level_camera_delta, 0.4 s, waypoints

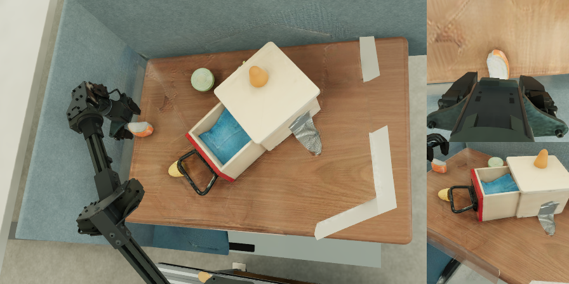R -472 727 282, 1 100 -1, -18 -1 -98, 47. Camera 784, -34 90 27, 94 35 0

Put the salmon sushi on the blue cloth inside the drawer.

R498530497500498501501
